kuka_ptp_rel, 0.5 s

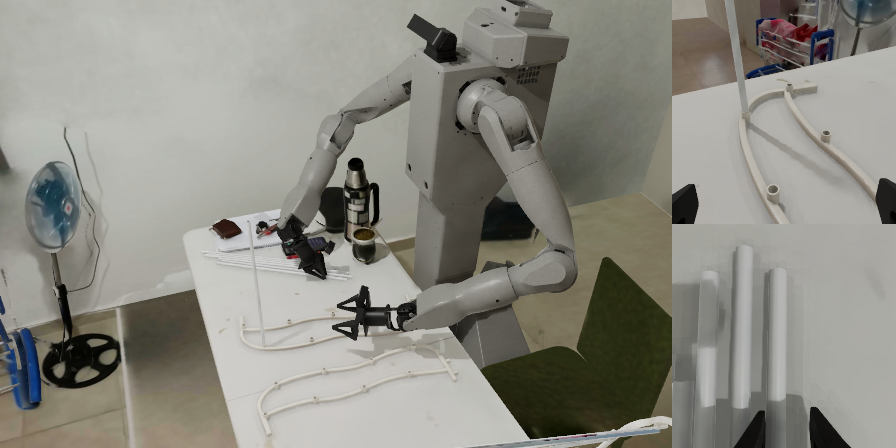R joints -42 -34 80 73 9 27 73, 425 -95 18, -48 30 -83, 52 85 0, 22. L joints -14 44 -27 -94 33 -19 4, 490 221 115, 85 -51 -15, -51 -86 0, 89. Camera 1002 1540 1421, -29 -77 -56, -93 36 0

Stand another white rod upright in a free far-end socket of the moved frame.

R: PTP_REL {A1 0.34, A2 0.76, A3 -0.35, A4 -1.34, A5 -0.08, A6 0.48, A7 0.32}
R: GRIP(0.0)
L: GRIP(89.6)
